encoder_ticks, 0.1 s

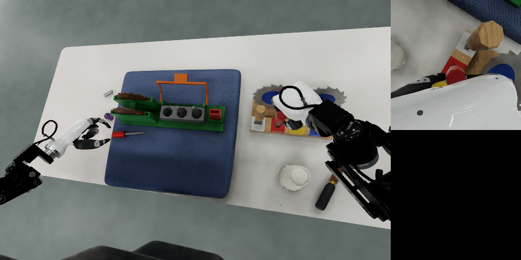R joints 50 -44 22 86 -111 22 1, 434 -216 118, -12 24 -96, 87 50 2, 25, tips -36 122 221, -31 164 205, -40 120 159, -60 125 150, -80 130 142. L joints -36 67 6 -86 58 25 -21, 348 322 74, 17 -81 -56, 98 19 4, 35, tips 36 119 224, 31 171 208, 41 123 159, 61 128 151, 82 135 145. Camera 228 -136 745, 22 23 -95, 14 -97 -20
2613,1550,2301,3030,782,2297,2060,25,-36,122,221,-31,164,205,-40,120,159,-60,125,150,-80,130,142,1634,2813,2113,1066,2704,2335,1810,35,36,119,224,31,171,208,41,123,159,61,128,151,82,135,145

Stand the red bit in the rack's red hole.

2606,1557,2296,3020,777,2288,2059,0,-36,122,221,-31,164,205,-40,120,159,-60,125,150,-80,130,142,1634,2813,2113,1066,2704,2335,1810,40,36,120,224,31,171,208,41,123,159,61,128,151,82,135,145
